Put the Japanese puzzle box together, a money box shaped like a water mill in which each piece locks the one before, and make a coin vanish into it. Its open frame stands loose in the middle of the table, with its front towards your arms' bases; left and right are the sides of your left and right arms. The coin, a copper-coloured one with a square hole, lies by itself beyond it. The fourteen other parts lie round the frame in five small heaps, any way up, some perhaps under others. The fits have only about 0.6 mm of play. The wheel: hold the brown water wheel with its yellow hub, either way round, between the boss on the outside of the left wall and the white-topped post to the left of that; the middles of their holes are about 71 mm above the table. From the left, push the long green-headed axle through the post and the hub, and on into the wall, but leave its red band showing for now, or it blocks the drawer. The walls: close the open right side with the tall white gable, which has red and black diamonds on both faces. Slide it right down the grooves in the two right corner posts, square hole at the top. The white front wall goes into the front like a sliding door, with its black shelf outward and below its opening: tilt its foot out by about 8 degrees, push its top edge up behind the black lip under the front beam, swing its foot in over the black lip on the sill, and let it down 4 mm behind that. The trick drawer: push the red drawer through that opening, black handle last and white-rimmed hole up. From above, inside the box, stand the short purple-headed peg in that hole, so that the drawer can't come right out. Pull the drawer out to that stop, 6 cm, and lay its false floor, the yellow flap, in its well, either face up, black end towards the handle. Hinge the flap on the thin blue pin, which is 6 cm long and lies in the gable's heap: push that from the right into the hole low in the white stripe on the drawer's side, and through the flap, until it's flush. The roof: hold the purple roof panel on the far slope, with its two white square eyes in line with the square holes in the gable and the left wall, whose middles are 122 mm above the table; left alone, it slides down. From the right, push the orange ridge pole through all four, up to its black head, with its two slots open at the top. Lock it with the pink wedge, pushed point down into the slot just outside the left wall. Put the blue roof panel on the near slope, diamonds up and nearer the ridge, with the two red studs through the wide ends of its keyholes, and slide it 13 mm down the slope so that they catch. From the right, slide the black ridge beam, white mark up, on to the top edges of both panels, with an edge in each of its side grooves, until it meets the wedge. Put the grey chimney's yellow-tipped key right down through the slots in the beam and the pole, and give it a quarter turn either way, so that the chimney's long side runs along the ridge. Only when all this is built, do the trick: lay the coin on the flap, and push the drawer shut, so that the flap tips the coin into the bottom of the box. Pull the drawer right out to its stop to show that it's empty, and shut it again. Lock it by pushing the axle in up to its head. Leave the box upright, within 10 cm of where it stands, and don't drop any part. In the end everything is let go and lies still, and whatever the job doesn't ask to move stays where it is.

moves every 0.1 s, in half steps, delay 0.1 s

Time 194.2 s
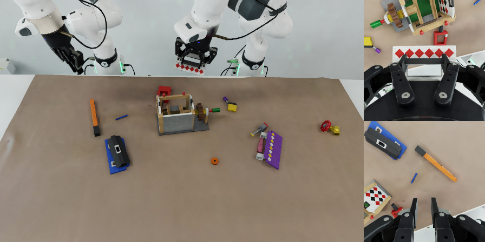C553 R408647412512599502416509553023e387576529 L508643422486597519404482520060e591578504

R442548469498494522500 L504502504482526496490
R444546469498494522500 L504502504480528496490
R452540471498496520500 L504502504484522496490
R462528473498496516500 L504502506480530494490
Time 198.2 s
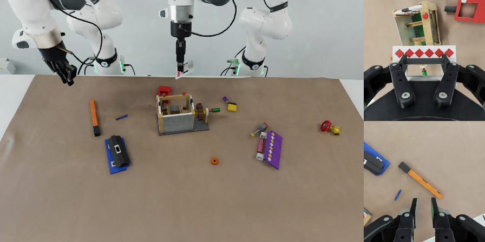C553 R399654407499600501414499551023e389575526 L499656431502593463511536593060e596576523

L488536518484548476490
L486540516484548476490
L486542516484546474490
L486546516484546472490
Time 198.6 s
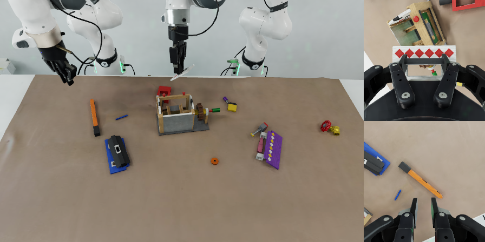C553 R399654408499600500414499551023e389575526 L498662433504589454537542583060e595576524

L482550516486546472490
L480554516488546470490
L476560514488544470490
L474564512491542468490
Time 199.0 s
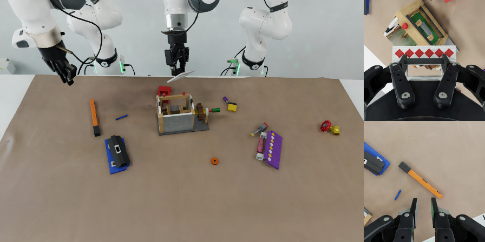C553 R399654408499600500414499551023e389575526 L498668435506583445561541568060e594576524

L472570510491542466490
L470572510491542466490
L470576510491540464490
L470578510491540464490
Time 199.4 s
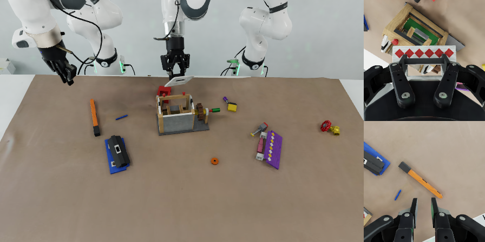C553 R399654408499600500414499551023e389575526 L496678437508577437580533550060e590577520

L472580510493538462490
L474582510491536460490
L476584508491534460490
L476582508491532460490
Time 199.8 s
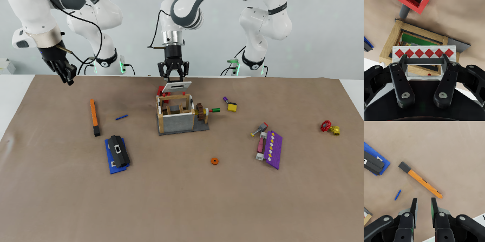C553 R399654408499600500414499551023e389575526 L494689438508571430593519530060e585578513

L478564506494522470490
L480554494494518474490
L480542484494514478490
L480536478494512478490
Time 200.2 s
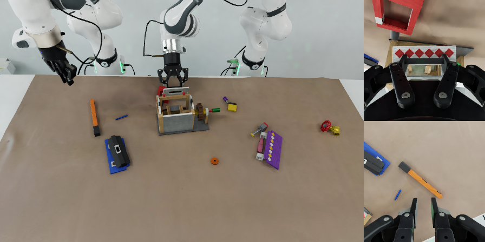C553 R399654408499600500414499551023e389575526 L494699439509568427598507518060e580580507

L478528480496508484490
L478518476498504490490
L478510474498502494490
L481504468
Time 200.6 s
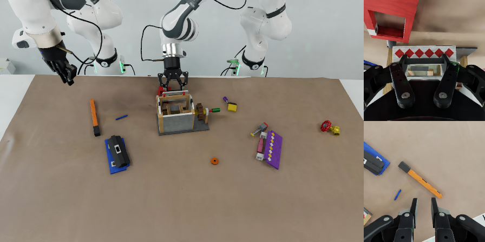C553 R399654408499600501414499551023e389575526 L494702438509567426599502514060e578581504

L485504466
L485506464
L485508464
L482508470
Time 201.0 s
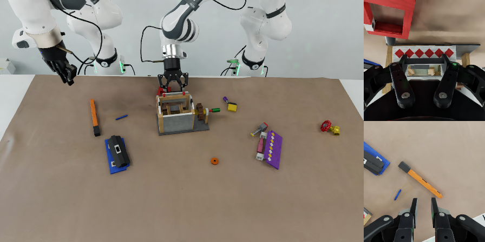C553 R399654408499600501414499551023e389575526 L495701435510566425599501514060e577582504

L482510476
L480510480
L480510482
L482510482
L482510482
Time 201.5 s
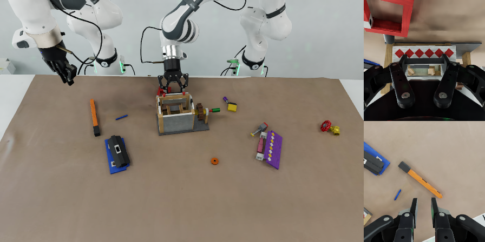C553 R399654408499600501414499551023e389575526 L494701434510565425599501514060e577582503

L484510484
L488508490
L492504496
L496500502
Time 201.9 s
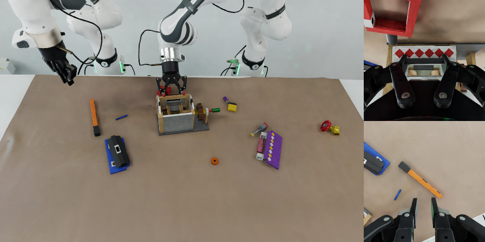C553 R399654408499600501414499551023e389575526 L492703431510567426599501514060e575583501

L500494504
L502492506
L504492504
L504494502
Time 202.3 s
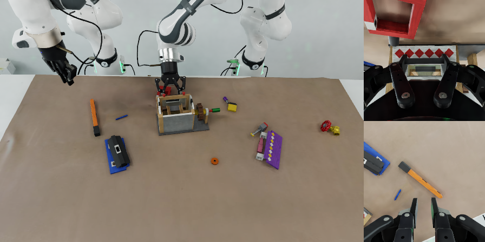C553 R399654408499600500414499551023e389575526 L492703432511566426599500514060e575584500

L506494500
L506494500
L506494500
L504494500
L504494502
L504496502
L504498502
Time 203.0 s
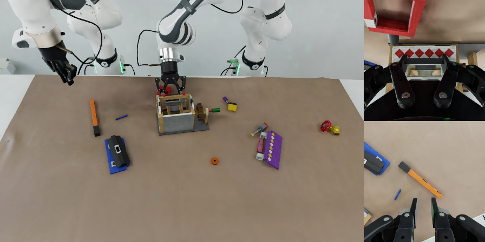C553 R399654408499600500414499551023e389575526 L492702432511566425599500514060e575584500

L506502504
L506504504
L506504504
L504502502
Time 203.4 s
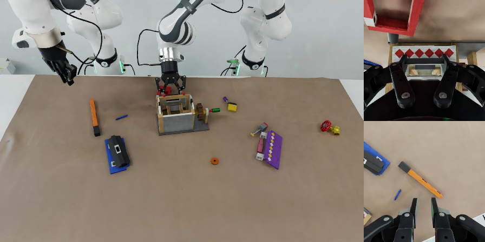C553 R399654408499600501414499551023e389575526 L492702432511566425599500514060e575583501

hold
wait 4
L500502496
L500500492
L500500492
